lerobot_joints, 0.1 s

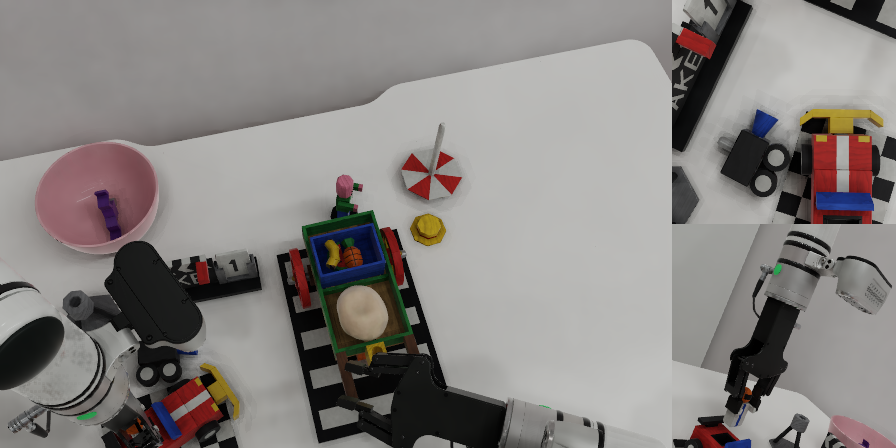R joints -3 105 -145 -66 -5 -44 -7, 267 8 155, 53 84 -11, 78 -43 45, 28. L joints -41 -82 132 92 -63 -79 13, 299 222 104, 2 -1 -100, -92 -40 -1, 31. Camera 111 68 804, 45 -11 -89, -25 -97 0
{"right_j1.pos": -3.1, "right_j2.pos": 105.5, "right_j3.pos": -144.5, "right_j4.pos": -66.1, "right_j5.pos": -4.8, "right_j6.pos": -43.9, "right_j7.pos": -7.4, "right_grip.pos": 46, "left_j1.pos": -40.7, "left_j2.pos": -81.7, "left_j3.pos": 132.3, "left_j4.pos": 92.4, "left_j5.pos": -63.2, "left_j6.pos": -79.0, "left_j7.pos": 12.8, "left_grip.pos": 52}

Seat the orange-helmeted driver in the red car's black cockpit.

{"right_j1.pos": -3.1, "right_j2.pos": 105.5, "right_j3.pos": -144.5, "right_j4.pos": -66.1, "right_j5.pos": -4.8, "right_j6.pos": -43.9, "right_j7.pos": -7.4, "right_grip.pos": 46, "left_j1.pos": -40.8, "left_j2.pos": -82.4, "left_j3.pos": 133.2, "left_j4.pos": 90.8, "left_j5.pos": -62.6, "left_j6.pos": -78.6, "left_j7.pos": 14.1, "left_grip.pos": 0}
